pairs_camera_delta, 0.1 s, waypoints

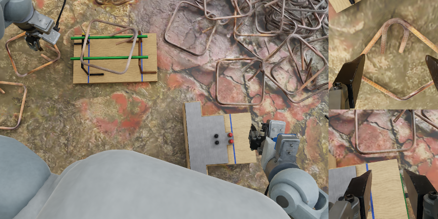R 280 50 914, 3 -41 91, 100 5 -1, 34. L -415 -238 1080, -7 14 99, -42 89 -15, 63. Camera 1174, 0 -18 -98

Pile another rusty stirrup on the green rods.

R: position x=+0 y=+0 z=+0 rotation rx=+0.2 ry=-0.2 rz=-0.1 grip=+1 | L: position x=-24 y=+16 z=+33 rotation rx=+2.1 ry=-4.4 rz=+8.4 grip=+1
